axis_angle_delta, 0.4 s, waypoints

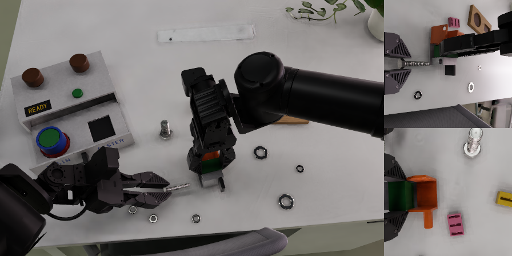R 426 -30 47, -7 -1 -100, 17 -99 0, 48. L 375 84 45, 12 -76 -64, -99 -16 0, 18. Camera 147 37 767, 47 -4 -88, -8 -100 0

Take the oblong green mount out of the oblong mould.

right position: 0.2 0.0 2.8; rotation: 0.67 -0.67 0.32 0.4; gripper: 0.4
left position: 0.0 0.0 0.0; gripper: 0.0
